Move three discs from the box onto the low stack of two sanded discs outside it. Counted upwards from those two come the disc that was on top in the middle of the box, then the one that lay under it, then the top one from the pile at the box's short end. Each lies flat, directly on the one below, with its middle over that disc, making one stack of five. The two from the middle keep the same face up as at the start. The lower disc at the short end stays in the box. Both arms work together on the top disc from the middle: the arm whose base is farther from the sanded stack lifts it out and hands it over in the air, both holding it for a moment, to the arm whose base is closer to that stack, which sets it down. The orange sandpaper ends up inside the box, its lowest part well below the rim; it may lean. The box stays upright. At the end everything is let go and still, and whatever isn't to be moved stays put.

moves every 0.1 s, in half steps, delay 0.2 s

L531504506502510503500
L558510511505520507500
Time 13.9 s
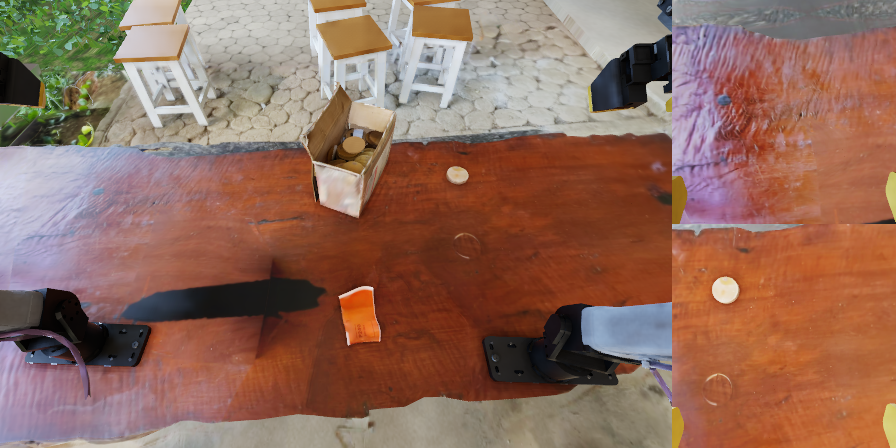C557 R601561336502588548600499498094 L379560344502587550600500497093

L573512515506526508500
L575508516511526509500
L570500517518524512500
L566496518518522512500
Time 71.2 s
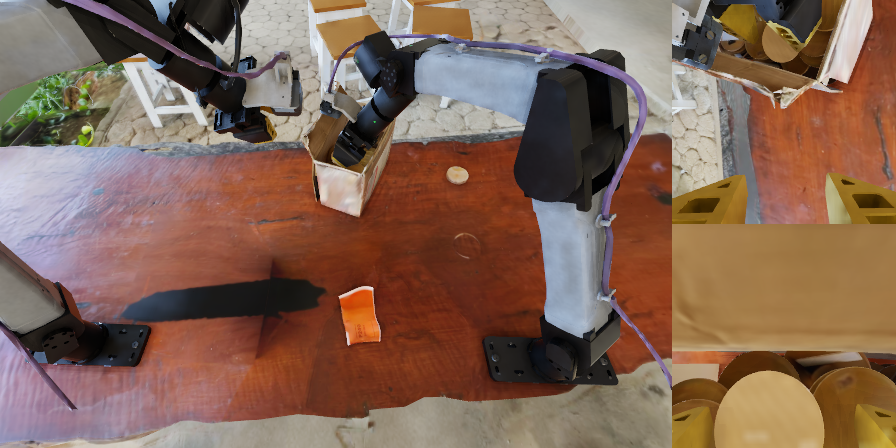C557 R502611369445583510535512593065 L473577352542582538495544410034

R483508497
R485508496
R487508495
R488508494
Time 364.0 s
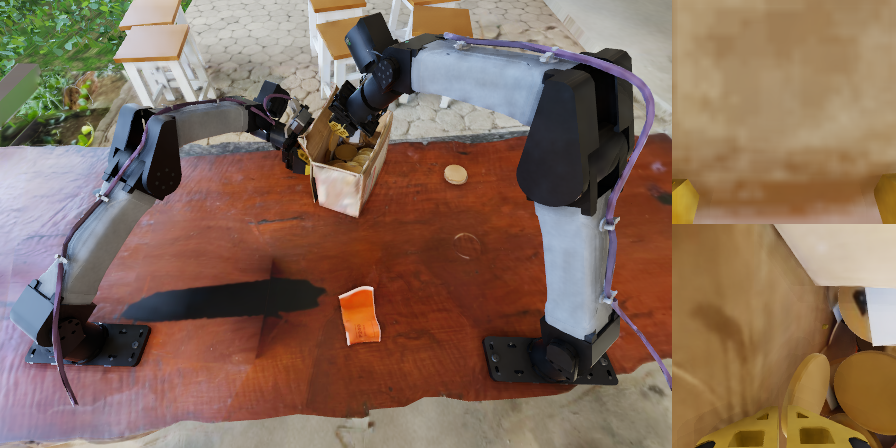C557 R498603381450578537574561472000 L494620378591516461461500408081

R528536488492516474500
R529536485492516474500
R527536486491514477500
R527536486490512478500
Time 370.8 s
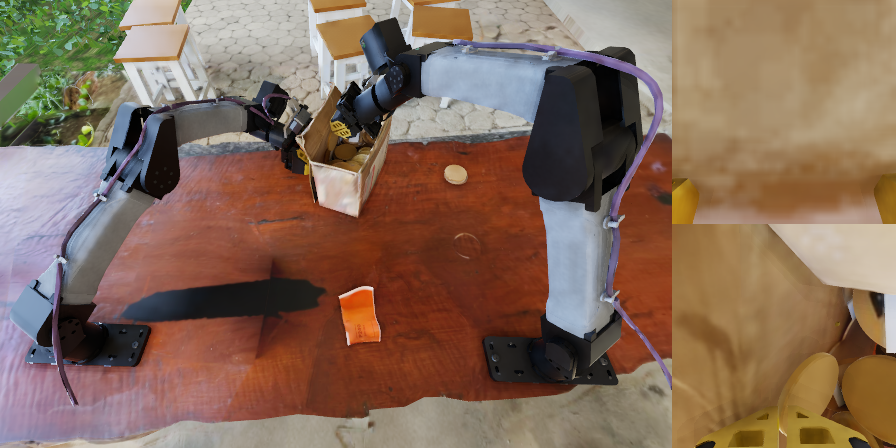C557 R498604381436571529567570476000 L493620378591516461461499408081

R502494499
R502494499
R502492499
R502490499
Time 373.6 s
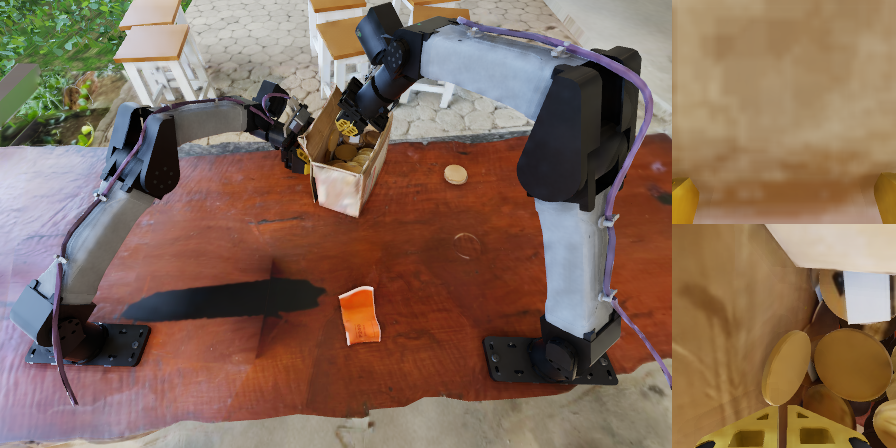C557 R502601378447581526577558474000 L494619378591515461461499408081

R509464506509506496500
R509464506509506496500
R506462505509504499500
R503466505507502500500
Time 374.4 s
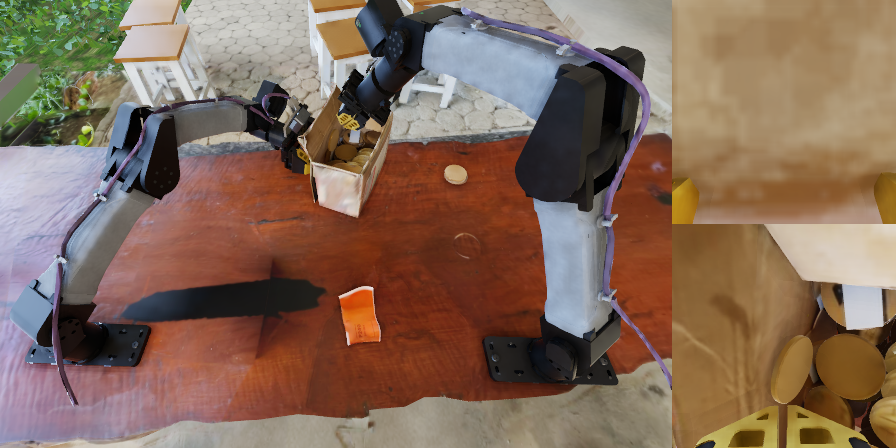C557 R503598379450582529578556474000 L494619378591515461461499408081

R499484498
R499484498
R499484498
R499486498
R499486498
R500490500
R500494500
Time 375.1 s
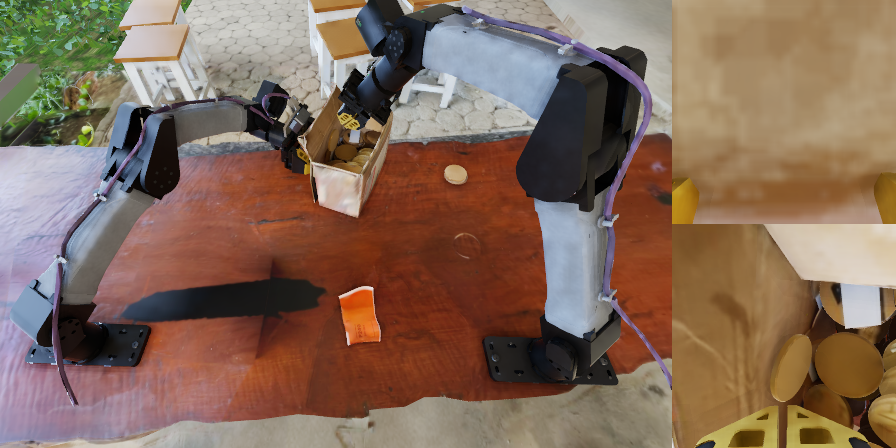C557 R503598379450582529578556474000 L494619378591515461461499408081

hold
hold
hold
R498504501508486497514
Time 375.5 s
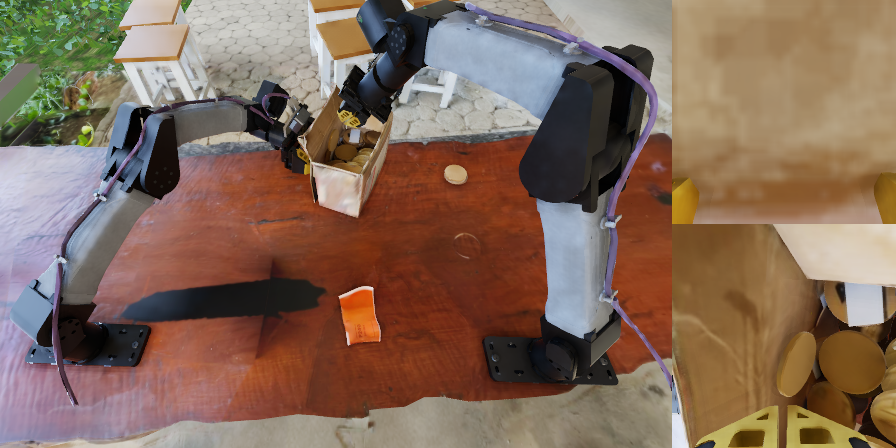C557 R503596379450581530578557475000 L494619378591515461461499408081

R500506500516474491507
R499506498524462489500
R499508498527456486500
R499510498528454488507
R499512498528452488507
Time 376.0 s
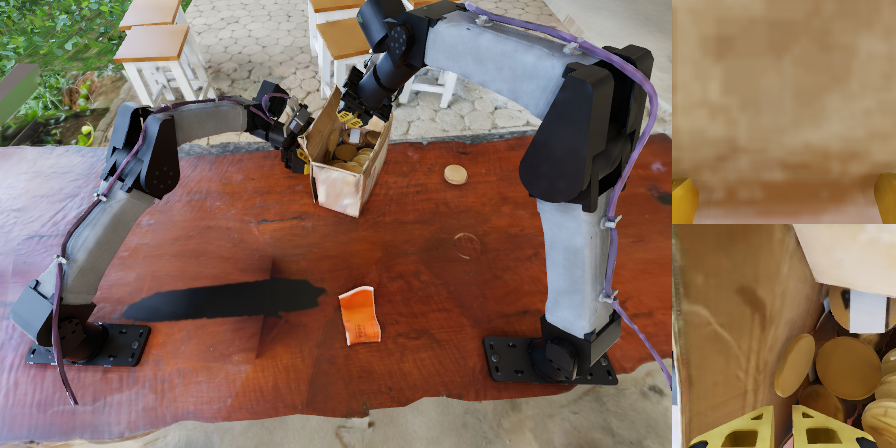C557 R503596379450581530583555488005 L494619378591515461461499408081

R497514499528450488509
R494512502529450490505
R495512503529448490507
R495514503529448490500
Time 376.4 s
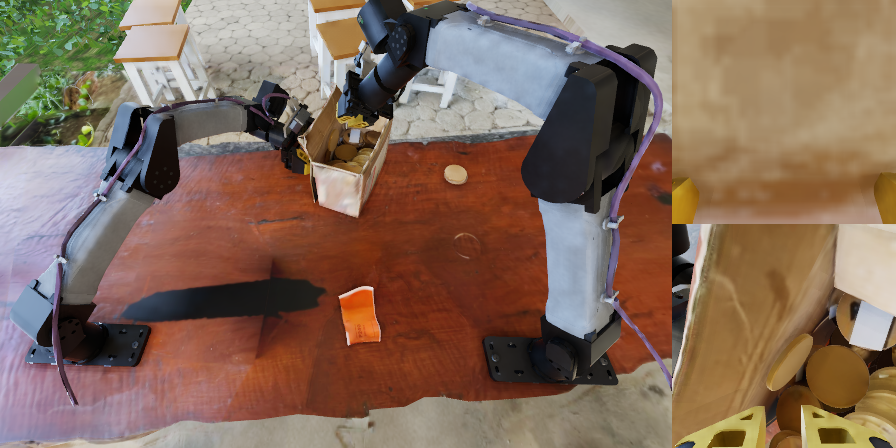C557 R504596378449581528586549514014 L493619378591515461461499408081

R498516504531448488507
R498516504528450488500
R498520504528450488510
R496522505528450488508
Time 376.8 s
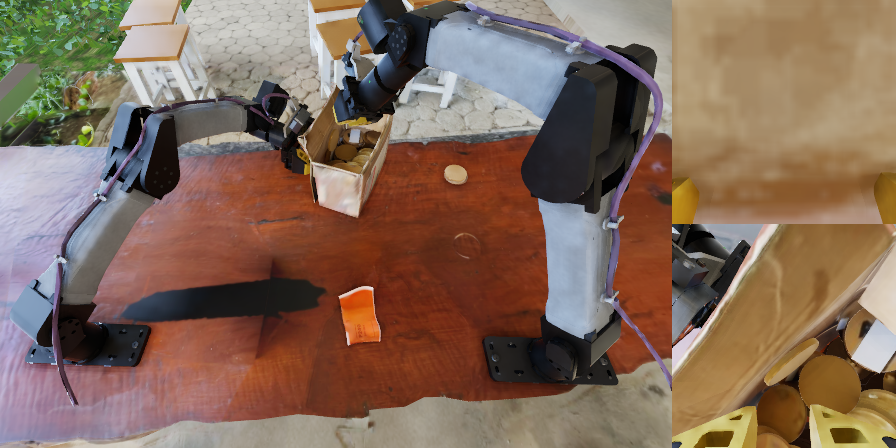C557 R503596377448581527582539541023 L493619378591515461461499408081

R496526505527450486514
R495530506525450487510
R495532506524450486515
R493536507524450486511
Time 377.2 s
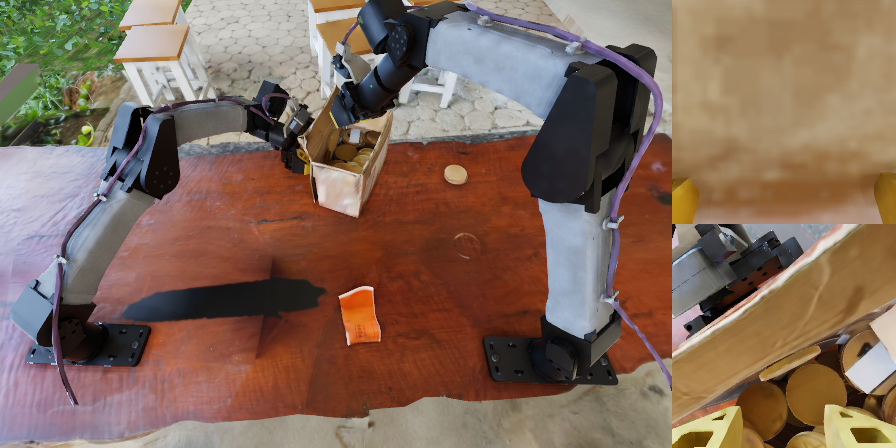C557 R503596377447581526572526565038 L493619378591515461461499408081

R493540507523450484516
R492548506520450484510
R493558505514456485510
R492570503507464485505
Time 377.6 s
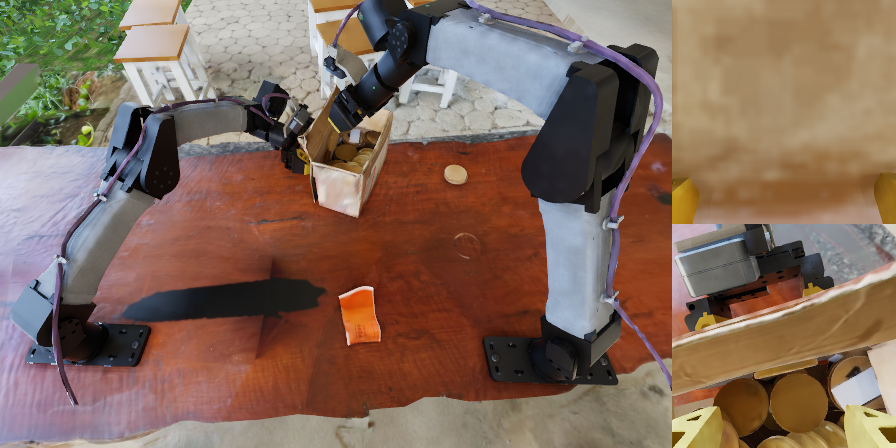C557 R502594377446580527556509583058 L493619378591515461461499408081

R494578502499476488500
R494582502492484491500
R494580502489492495500
R494584502488494496500
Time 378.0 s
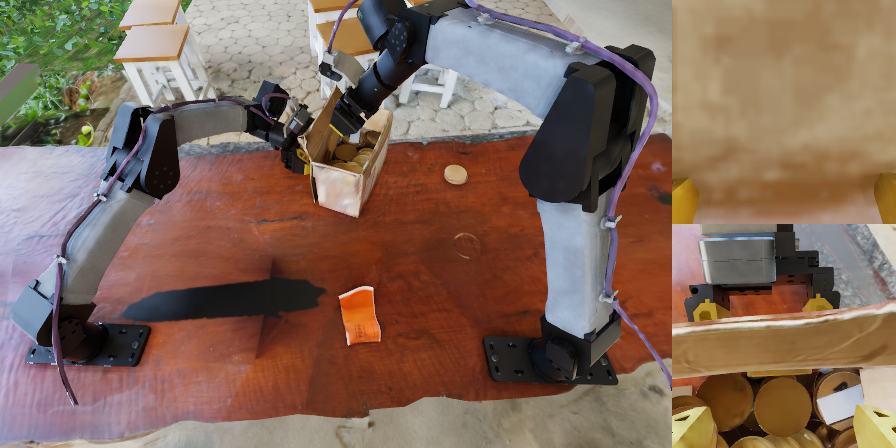C557 R502595378446580527542498591065 L493619378591515461461499408081

R494584502488496496500
R495580503488498496500
R492572506489498498500
R492568506490498500500
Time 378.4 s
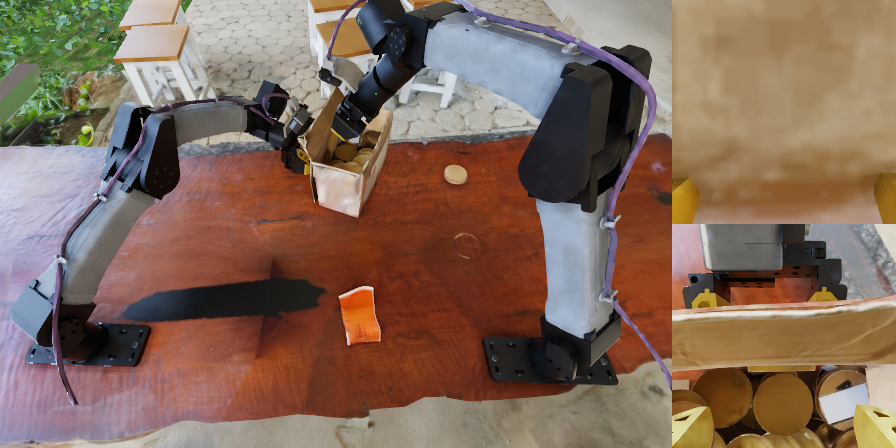C557 R502597377447581526540497592065 L493619378591515461461499408081

R492568506490498500500
R492568506489498498500
R493560505489498498500
R495542503492500498500
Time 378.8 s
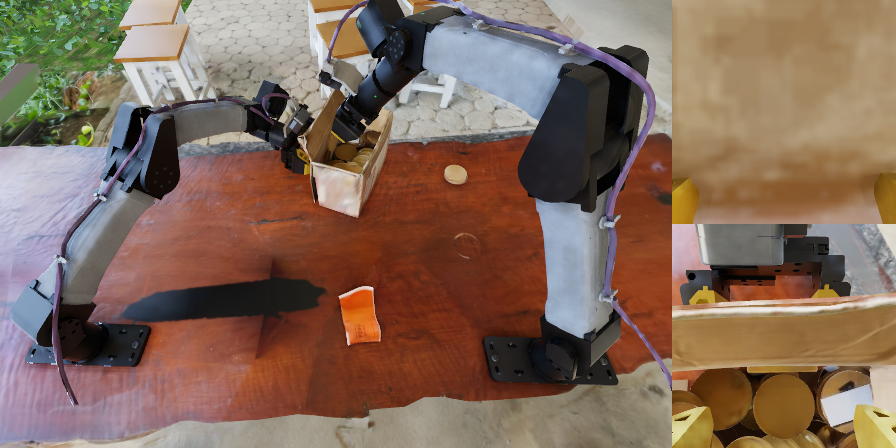C557 R502599377447581525540498592065 L493619378591515461461499408081

R498516501
R499496503
R501492502
R503492501
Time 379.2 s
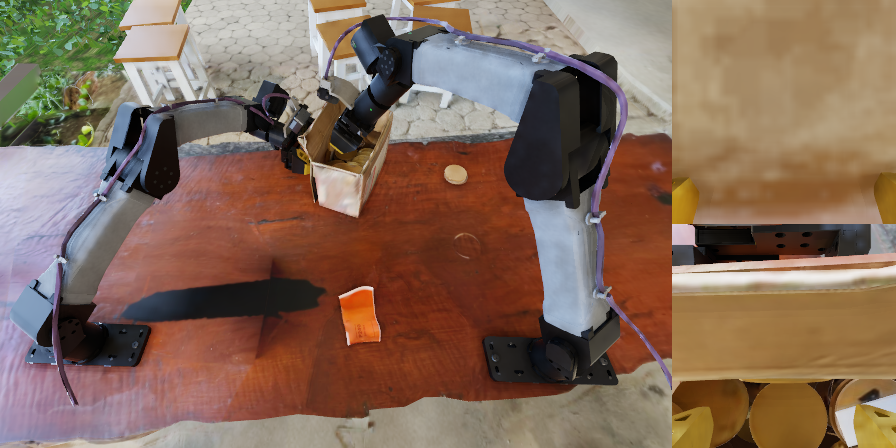C557 R501607377448583521539502592065 L493619378591515461461499408081

R503494501
R503494501
R502494499
R502494499
R502494499
R503494501
R502494499
R502494499
R502494499
R502496499
R502496499
R502496499
R502496499
R502496499
R498500501
R497506502
R495510503
R493514507
R491520508
R490524510
R489528512
R486534512
R486534515
R485536513
R486538512
R485540510
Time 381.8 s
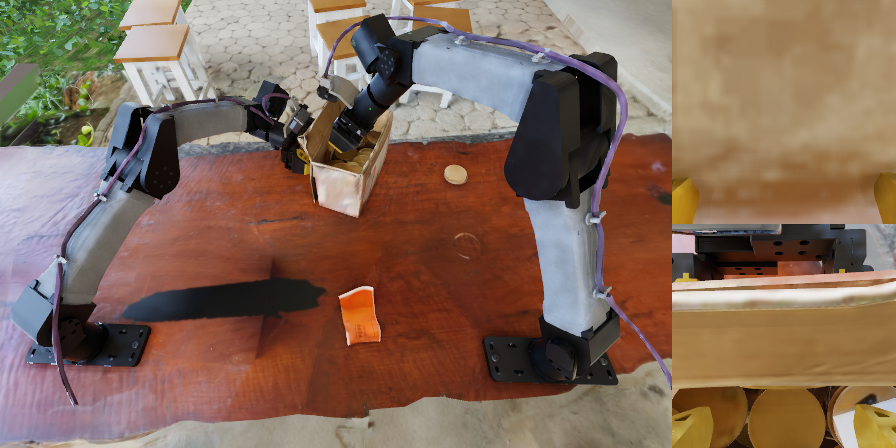C557 R501606378447582521539502592065 L493619378591515461461499408081

R484538511
R484540511
R485542510
R485540510
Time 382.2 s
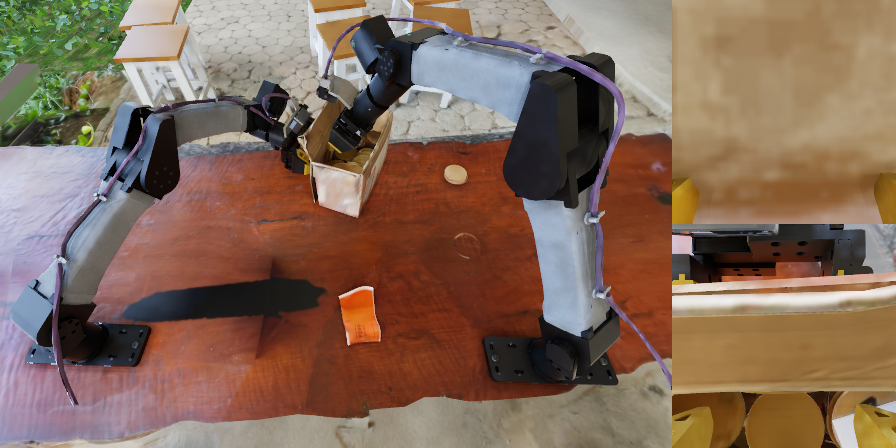C557 R500607378447582521540501592065 L493619378591515461461499408081

R484536509
R484534509
R486534507
R486534507
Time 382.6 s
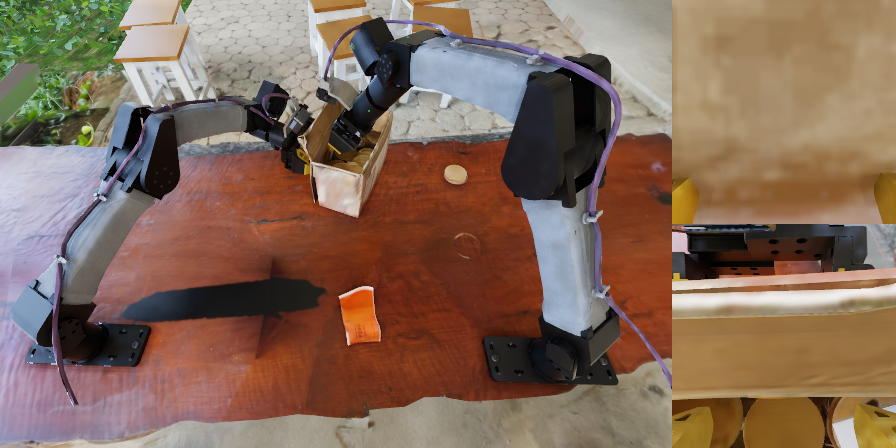C557 R500608379447582521540502592065 L493619378591515461461499408081

R487530506
R491516504
R496502505
R499492506
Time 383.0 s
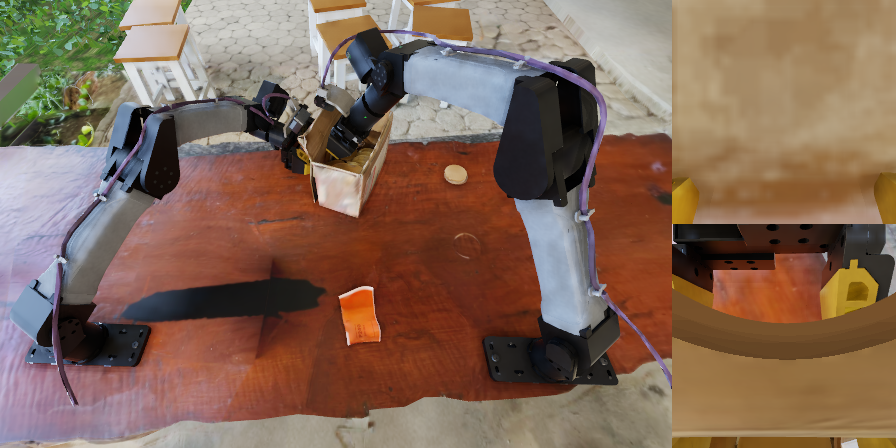C557 R499613379448583520539503592065 L493619378591515461461499408081

R502492506
R501492504
R501492504
R502494503
R502496503
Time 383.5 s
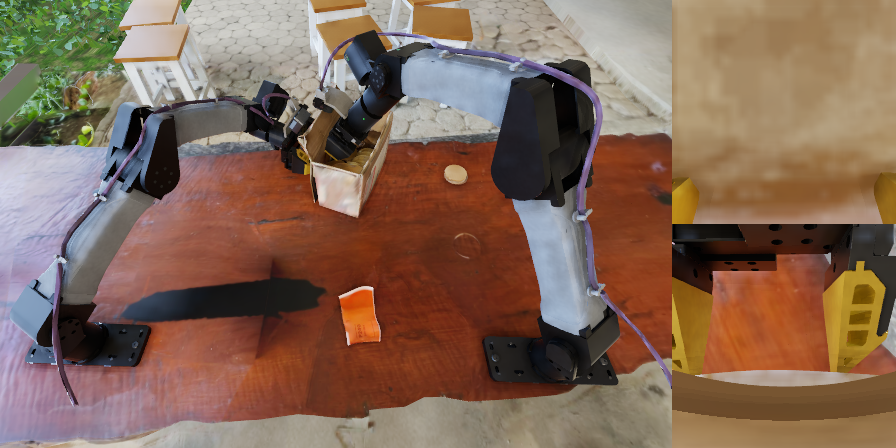C557 R498613379448583520539502592065 L493619378591515461461499408081

R501496502
R501496502
R501496502
R501496502
R501496502
R501496502
hold
R501496502
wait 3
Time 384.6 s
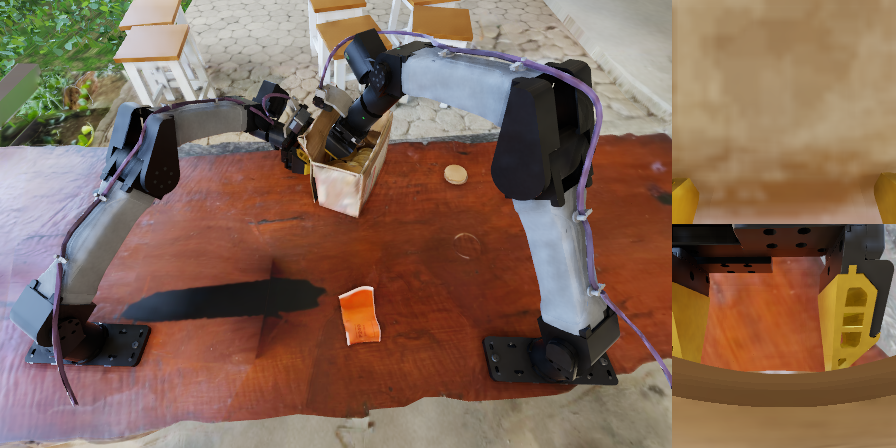C557 R498612380448583521540501592065 L493619378591515461461499408081

hold
R501500497499500503495
R501500497499500503495
R501500497498498501495
R501500497498498501495
R499500496498498501495
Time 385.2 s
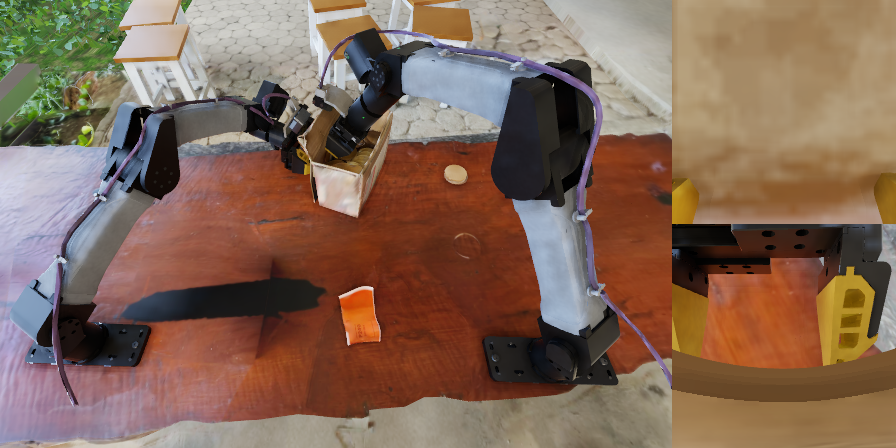C557 R498612380448583522540501592060 L493619378591515461461499408081

R499500496
R499500496
R499500496
R498500494
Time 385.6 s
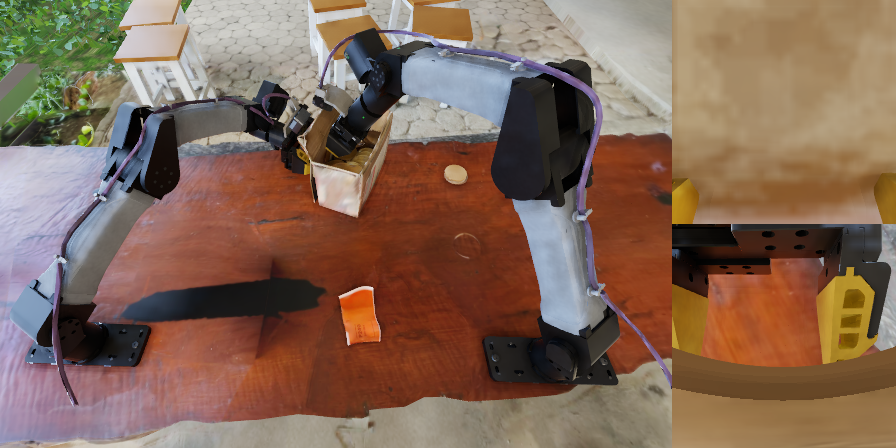C557 R498612380448583522540501592055 L493619378591515461461499408081

R498500494498498501495
R499502496498498501495
R501502497500500500495
R501502497500500500495
R501502497500500500495
R502502499500500500495
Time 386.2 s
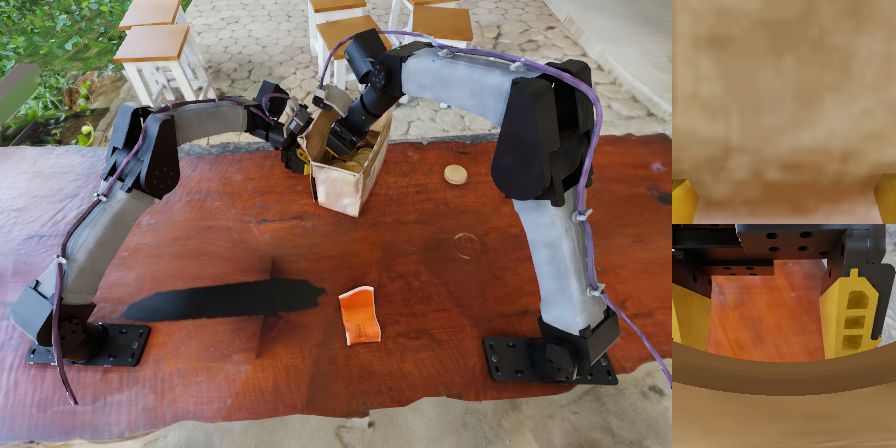C557 R498612380447582521539502592050 L493619378591515461461499408081

R503502501502500499508
hold
hold
hold
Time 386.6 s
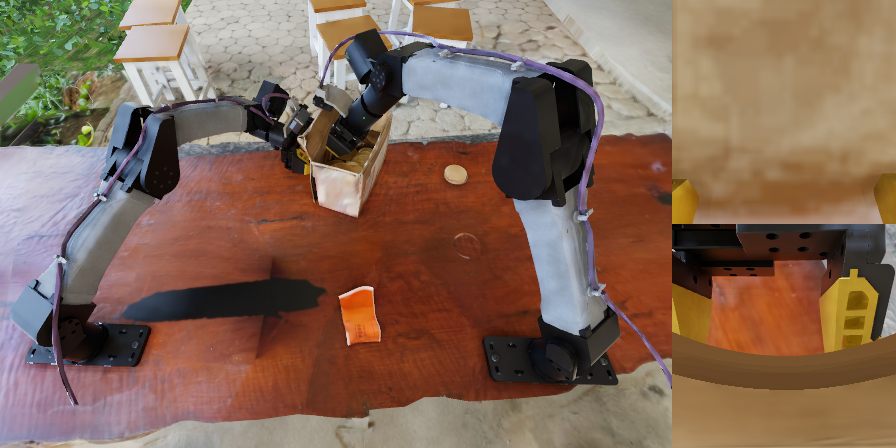C557 R498612380447582521539502592049 L493619378591515461461499408081

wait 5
R504496499
R506490498
R509486496
R511482495
R511478495
R513472494
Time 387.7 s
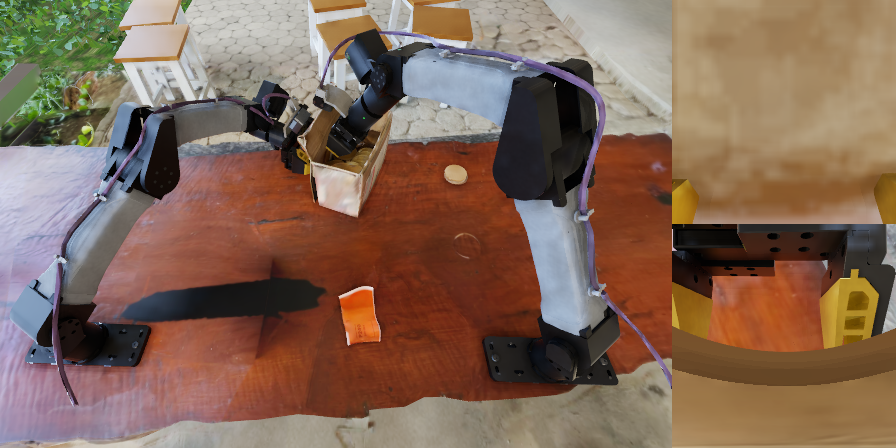C557 R498612379446582521538501592049 L493619378591515461461499408081

R514462493
R516452491
R518442490
R518430495
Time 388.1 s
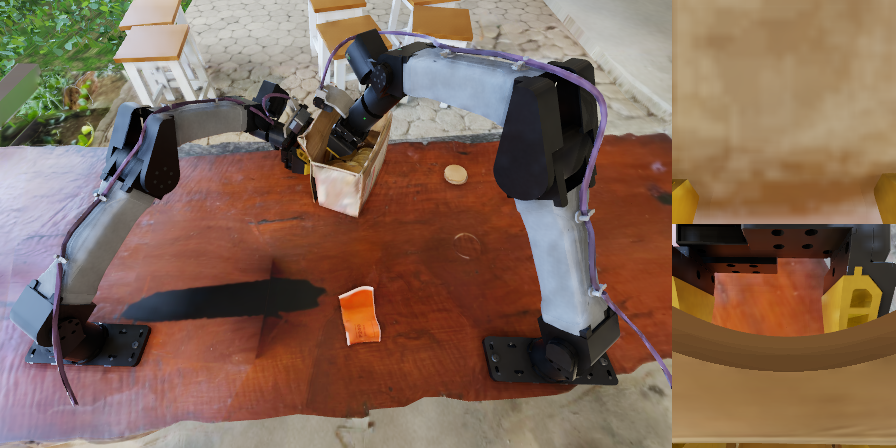C557 R498612379447582520538501593049 L493619378591515461461499408081

R518418497
R517412500
R520408498
R522408497
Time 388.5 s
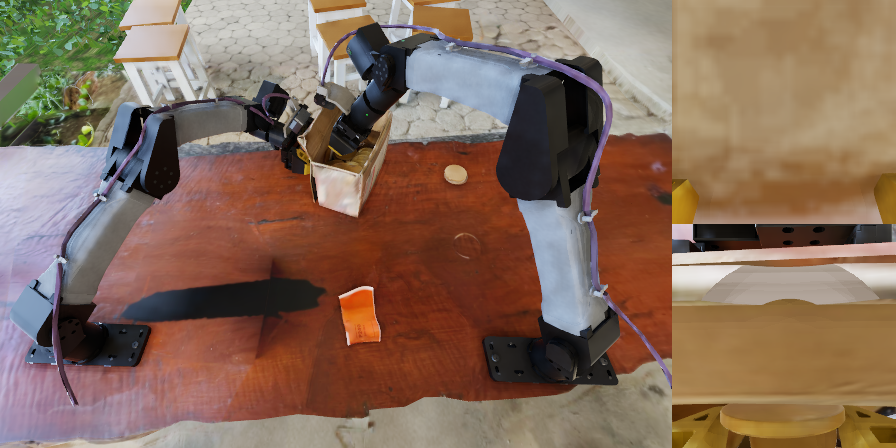C557 R500609377448583519537502593049 L493619378591515461461499408081

R524408496
R524406493
R525410490
R525418487
